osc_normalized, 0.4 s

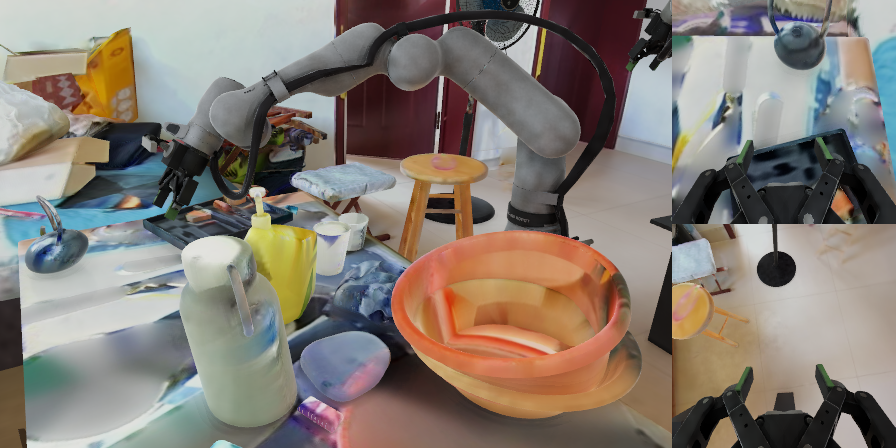R 349 -363 356, 48 0 -88, -3 -100 -1, 91. L 307 1119 101, -12 56 -82, 98 19 -1, 91. Camera -923 1180 564, 85 -35 -39, -37 -93 0

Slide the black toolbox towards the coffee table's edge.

[0.000, 0.000, 0.000, 0.000, 0.000, 0.000, -1.00, -0.036, 0.137, -0.241, 0.000, 0.000, 0.000, -1.00]
